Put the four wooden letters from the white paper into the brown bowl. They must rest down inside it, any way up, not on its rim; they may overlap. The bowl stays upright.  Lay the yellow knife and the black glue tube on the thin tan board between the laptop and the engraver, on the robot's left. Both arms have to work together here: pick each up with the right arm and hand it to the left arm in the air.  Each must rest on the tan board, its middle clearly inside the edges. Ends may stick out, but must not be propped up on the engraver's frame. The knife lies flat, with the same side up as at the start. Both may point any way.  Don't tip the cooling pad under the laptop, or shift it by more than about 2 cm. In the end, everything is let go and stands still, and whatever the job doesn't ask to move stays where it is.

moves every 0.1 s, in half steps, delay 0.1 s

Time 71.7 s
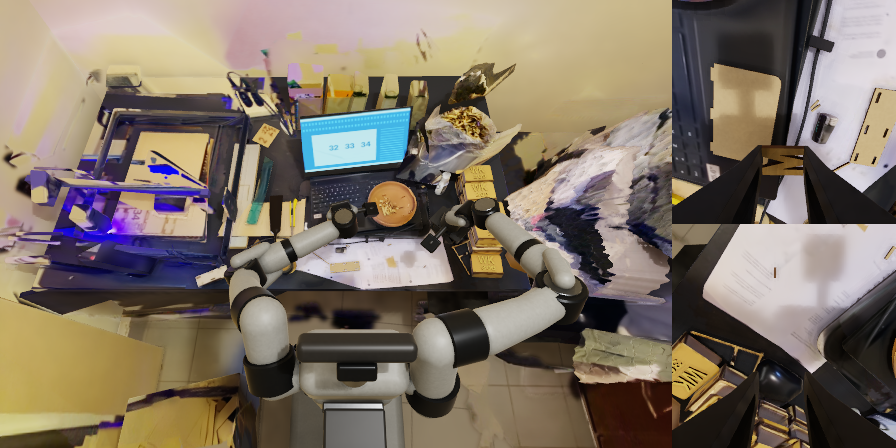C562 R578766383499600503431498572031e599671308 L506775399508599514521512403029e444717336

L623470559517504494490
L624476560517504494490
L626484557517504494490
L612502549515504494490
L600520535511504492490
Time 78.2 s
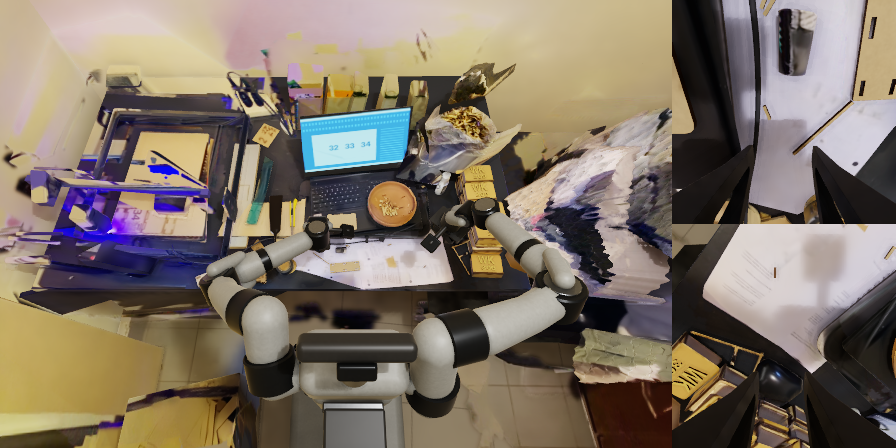C562 R578766383499600503431498572031e599671308 L483791389499600500502500400042e428714329

L487500511
L486500513
L485500515
L486498513
L487498511
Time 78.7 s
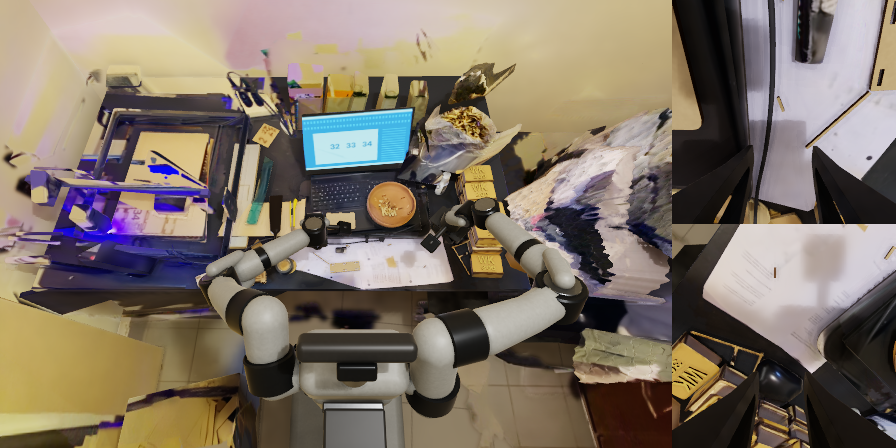C562 R578766383499600503431498572031e599671308 L480791392499600500502500400042e428714329

L489500508
L489500508
L488500509
L488498509
L490500506
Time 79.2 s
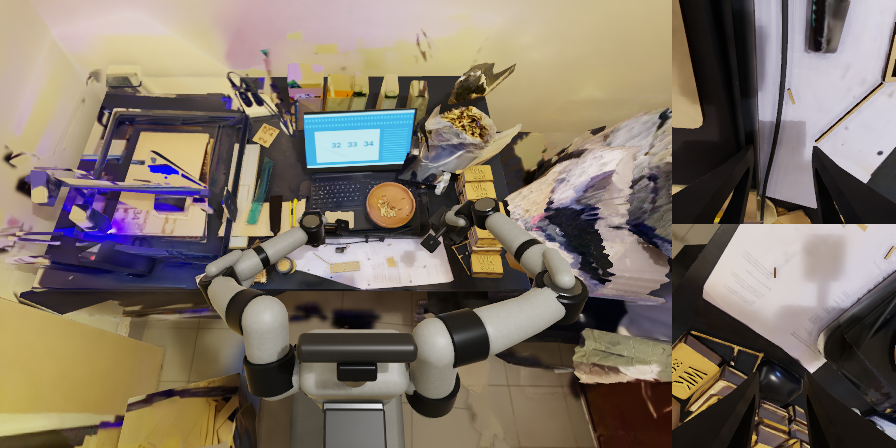C562 R578766383499600503431498572031e599671308 L479791394499600500502500400042e428714329

L495498502
L496498503
L495498502
L495498502
L496498503
L496498503
L497498501
hold
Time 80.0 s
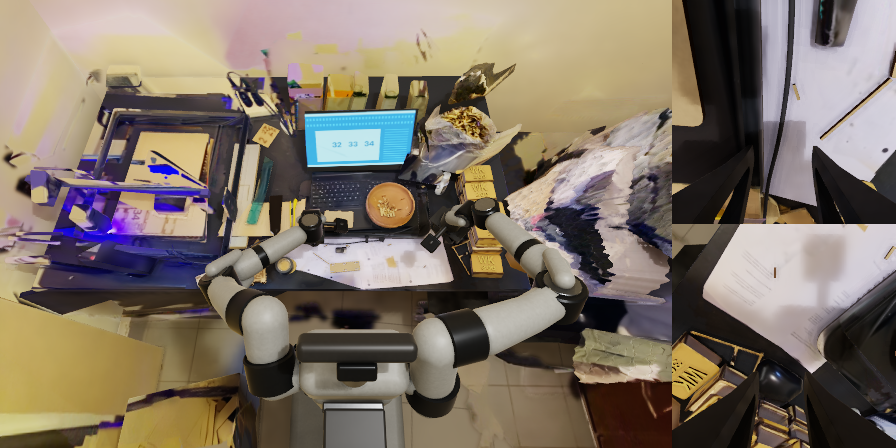C562 R578766383499600503431498572031e599671308 L478791395499600500502500400042e428714329

hold
L500498504
L500498509
L500500509
L503500506
L506498497
L506496490
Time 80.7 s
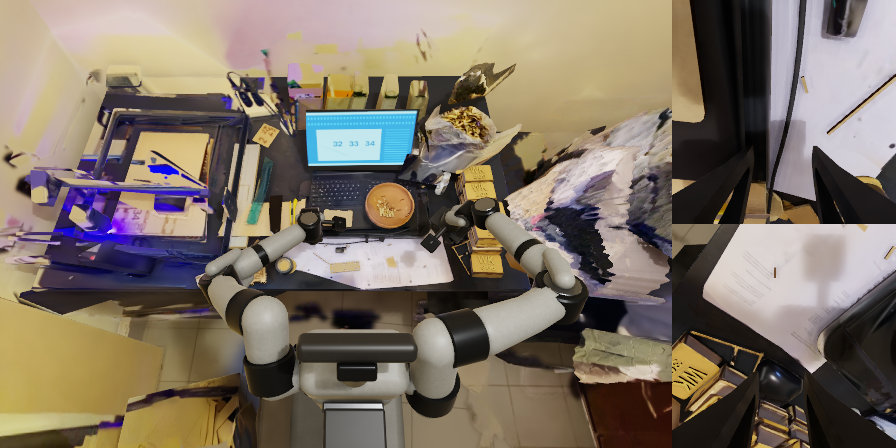C562 R578766383499600503431498572031e599671308 L477791396498600500503500400042e428713330

L504478480
L504462472
L506438473
L503422474
L502416480
